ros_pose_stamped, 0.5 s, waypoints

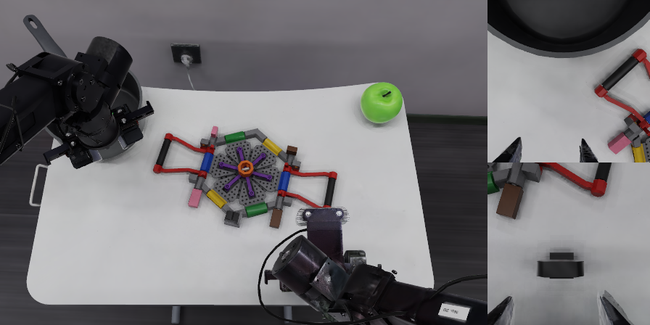R 198 -143 77, 48 0 -88, 2 -100 1, 57. L 366 195 142, 15 5 -99, 49 -87 2, 36. Camera 19 -13 841, 42 -2 -91, 0 -100 2
right_pose: {position: {x: 0.1978, y: -0.1427, z: 0.0767}, orientation: {x: 0.969, y: 0.012, z: 0.248, w: 0.001}}
right_gripper: {position: 0.0571}
left_pose: {position: {x: 0.3662, y: 0.1949, z: 0.1420}, orientation: {x: -0.964, y: -0.253, z: -0.078, w: 0.008}}
left_gripper: {position: 0.0365}

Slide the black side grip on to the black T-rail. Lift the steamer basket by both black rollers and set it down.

right_pose: {position: {x: 0.1979, y: -0.1425, z: 0.0769}, orientation: {x: 0.969, y: 0.012, z: 0.248, w: 0.001}}
right_gripper: {position: 0.0578}
left_pose: {position: {x: 0.3980, y: 0.1586, z: 0.1120}, orientation: {x: -0.995, y: -0.051, z: -0.077, w: 0.048}}
left_gripper: {position: 0.0371}
